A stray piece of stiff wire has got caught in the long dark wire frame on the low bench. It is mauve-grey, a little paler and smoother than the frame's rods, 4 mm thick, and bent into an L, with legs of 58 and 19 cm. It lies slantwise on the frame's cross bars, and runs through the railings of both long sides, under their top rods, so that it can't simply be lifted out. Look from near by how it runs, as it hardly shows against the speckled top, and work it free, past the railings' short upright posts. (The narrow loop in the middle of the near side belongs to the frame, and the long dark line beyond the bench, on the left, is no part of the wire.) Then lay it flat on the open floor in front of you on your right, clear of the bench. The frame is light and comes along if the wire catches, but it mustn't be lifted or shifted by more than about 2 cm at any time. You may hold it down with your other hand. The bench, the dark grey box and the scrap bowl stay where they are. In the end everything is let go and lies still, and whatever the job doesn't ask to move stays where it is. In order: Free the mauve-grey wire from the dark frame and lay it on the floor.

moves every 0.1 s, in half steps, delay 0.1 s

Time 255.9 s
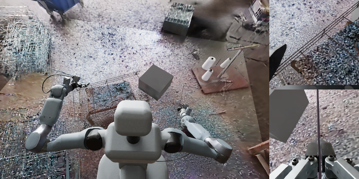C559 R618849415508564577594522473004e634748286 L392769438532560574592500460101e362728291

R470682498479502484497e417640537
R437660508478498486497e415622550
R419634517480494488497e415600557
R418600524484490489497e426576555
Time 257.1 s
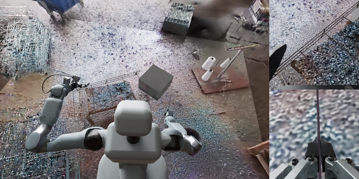C559 R598896418517577562597499475004e608785300 L392769438532560574592500460101e362728291

hold
R500500500500500500522
R500500500500500500522
R500500500500500500518
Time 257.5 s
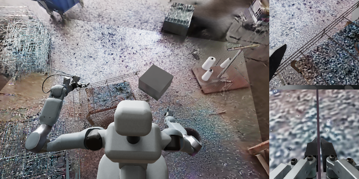C559 R598896418517577562597499475013e608785300 L392769438532560574592500460101e362728291

R500500500500500500506
hold
hold
hold
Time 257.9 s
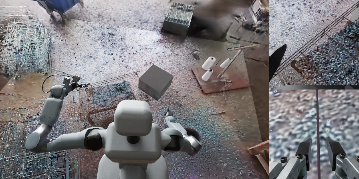C559 R598896418517577562597499475025e608785300 L392769438532560574592500460101e362728291

hold
R498480498500500500515
R497460493500500500515
R494428489502500502521
R491410482502500502513
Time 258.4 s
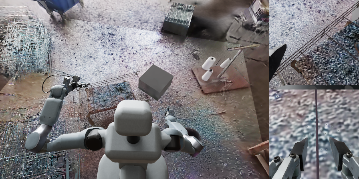C559 R599890417517577562597499475039e610783298 L392769438532560574592500460101e362728291

R489404482502500500508
R485408483
R485430485
R489450492
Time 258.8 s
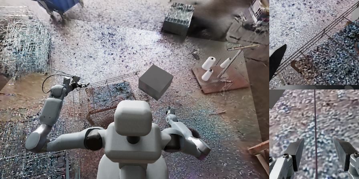C559 R598873414518576562597499474049e618775292 L392769438532560574592500460101e362728291

R493478493
R497494495
R497502495
R497502495
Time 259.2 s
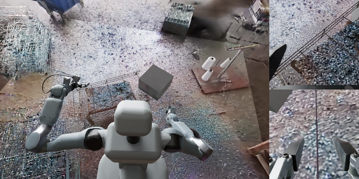C559 R597868414517576563597499475049e620773291 L392769438532560574592500460101e362728291

R497502495
R498502498
hold
hold
hold
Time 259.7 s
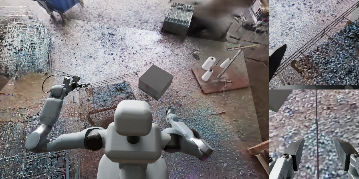C559 R597868413517576563597499475049e620773291 L392769438532560574592500460101e362728291

hold
hold
hold
hold
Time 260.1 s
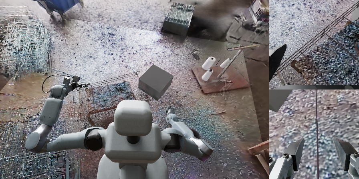C559 R597868413517576563597499475049e620773291 L392769438532560574592500460101e362728291

hold
hold
hold
hold
